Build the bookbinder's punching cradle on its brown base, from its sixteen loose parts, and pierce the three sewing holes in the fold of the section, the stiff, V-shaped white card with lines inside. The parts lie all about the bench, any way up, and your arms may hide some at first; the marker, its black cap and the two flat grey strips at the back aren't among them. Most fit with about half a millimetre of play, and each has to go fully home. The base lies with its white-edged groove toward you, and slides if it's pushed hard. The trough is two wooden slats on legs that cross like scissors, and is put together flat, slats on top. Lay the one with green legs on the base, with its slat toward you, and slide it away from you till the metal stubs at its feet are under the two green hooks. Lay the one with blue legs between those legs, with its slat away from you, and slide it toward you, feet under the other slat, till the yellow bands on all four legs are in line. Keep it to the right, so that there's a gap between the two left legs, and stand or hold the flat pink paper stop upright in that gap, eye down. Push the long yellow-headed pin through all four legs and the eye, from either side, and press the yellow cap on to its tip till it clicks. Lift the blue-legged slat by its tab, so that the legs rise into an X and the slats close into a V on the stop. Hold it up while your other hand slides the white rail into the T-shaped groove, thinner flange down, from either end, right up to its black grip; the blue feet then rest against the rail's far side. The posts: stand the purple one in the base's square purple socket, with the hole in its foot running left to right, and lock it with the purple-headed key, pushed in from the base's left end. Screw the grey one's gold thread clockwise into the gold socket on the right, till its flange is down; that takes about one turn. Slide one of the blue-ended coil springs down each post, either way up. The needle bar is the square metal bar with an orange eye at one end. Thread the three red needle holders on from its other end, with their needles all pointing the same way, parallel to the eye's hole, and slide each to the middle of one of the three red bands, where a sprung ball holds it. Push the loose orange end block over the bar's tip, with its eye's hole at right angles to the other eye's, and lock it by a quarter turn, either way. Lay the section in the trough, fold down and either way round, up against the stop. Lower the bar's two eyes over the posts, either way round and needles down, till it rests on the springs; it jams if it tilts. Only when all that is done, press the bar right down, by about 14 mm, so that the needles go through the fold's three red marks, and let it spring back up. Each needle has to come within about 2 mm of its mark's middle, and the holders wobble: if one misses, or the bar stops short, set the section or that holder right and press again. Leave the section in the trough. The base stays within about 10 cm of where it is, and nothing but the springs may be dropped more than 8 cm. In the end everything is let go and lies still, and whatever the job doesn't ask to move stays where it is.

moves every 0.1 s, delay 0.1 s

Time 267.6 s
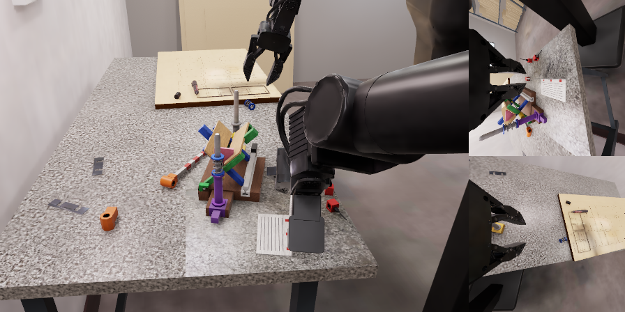C529 R516586510477591534597523504050e549463521 L528602401507571571400501509025e561506297

R504515529513492496500
R505513524510495496500
R505513524509495497500
R502516529512493497500
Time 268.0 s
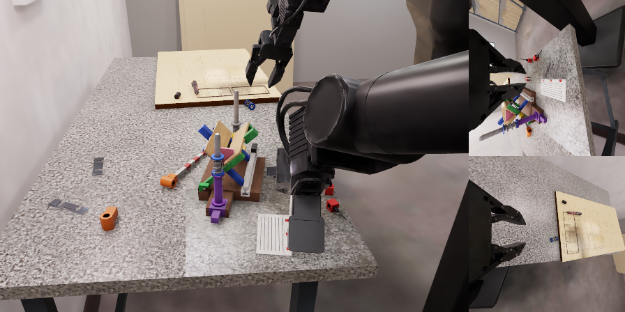C529 R517590519477586545597518516050e544467516 L528602401507571571400501509025e561506297

R506515525510495496500e485515485
R505517523510494496500
R501518528511493497500
R505519527510494496500
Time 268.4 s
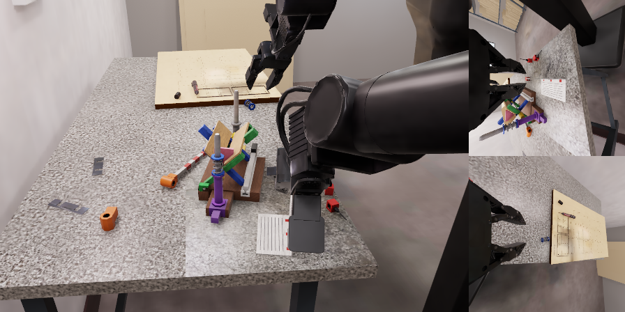C529 R517596529476580555596511527050e539473511 L528602401507571571400501509025e561506297

R504519527509495497500
R501521528509494497500
R503521528509495497500
R503514518506497498500
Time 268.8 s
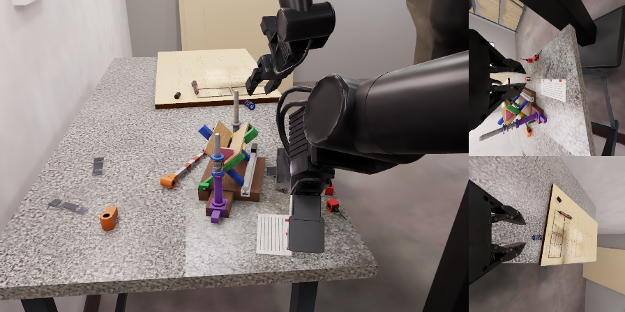C529 R518604540474573563593503536050e535483508 L528602401507571571400501509025e561506297

R501513513503499499500
R498512513e503513510
R500512513e504511513
R503510512
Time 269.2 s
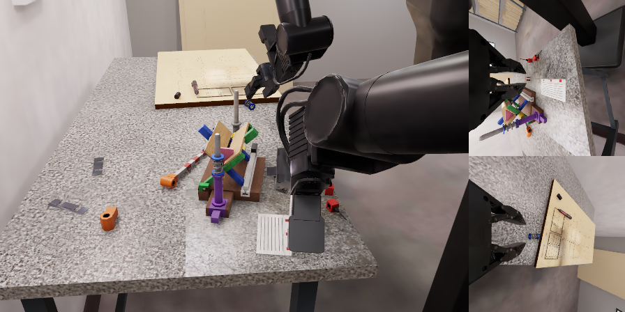C529 R517609546473571565593501538050e534490509 L528602401507571571400501509025e561506297

R500508509
R500506508
R500506507
R500505506e504506509
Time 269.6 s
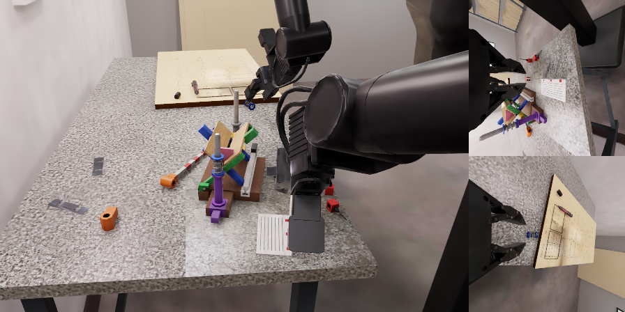C529 R517612549473571566593500537050e535492511 L528602401507571571400501509025e561506297

R501505506e505506510
R502506506
R500504503
R501501502
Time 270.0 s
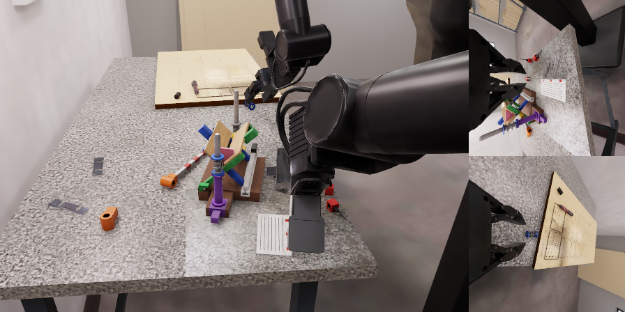C529 R517614551473571566593500537050e536494513 L528602401507571571400501509025e561506297

hold
hold
hold
R498507507500500499487
R497513512500500499487
